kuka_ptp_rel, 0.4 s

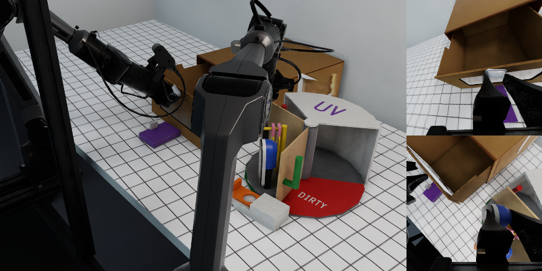R joints 37 116 -112 9 62 -12, 401 28 180, 29 36 -89, 73 -68 -4, 34. L joints -25 77 -29 90 25 -90, 328 274 124, 77 17 -61, -4 -95 -31, 32. Camera -207 -587 626, 51 68 -53, 80 -60 0

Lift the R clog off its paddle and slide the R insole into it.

R: PTP_REL {A1 -2.63, A2 -1.38, A3 1.36, A4 8.25, A5 0.74, A6 8.52}
R: GRIP(0.0)
L: GRIP(0.0)
